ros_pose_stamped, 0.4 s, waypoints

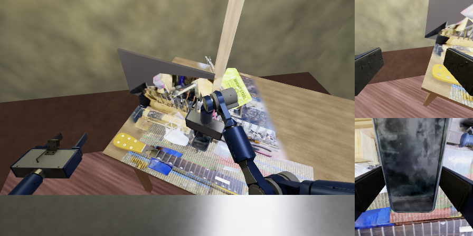R 531 -130 78, 21 -11 -97, -47 -88 0, 74. L 444 392 210, 92 -1 -38, -1 -100 -2, 86. Base. Camera 116 -1 761, 61 0 -79, 0 -100 0
right_pose: {position: {x: 0.5312, y: -0.1297, z: 0.0780}, orientation: {x: 0.964, y: -0.239, z: 0.114, w: 0.027}}
right_gripper: {position: 0.0742}
left_pose: {position: {x: 0.4440, y: 0.3924, z: 0.2104}, orientation: {x: -0.831, y: 0.012, z: -0.556, w: 0.005}}
left_gripper: {position: 0.0860}
base: {forward: 0.0000, left: 0.0000, turn_left: 0.000}

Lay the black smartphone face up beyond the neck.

right_pose: {position: {x: 0.5101, y: -0.1347, z: 0.0730}, orientation: {x: 0.996, y: -0.003, z: 0.083, w: 0.023}}
right_gripper: {position: 0.0576}
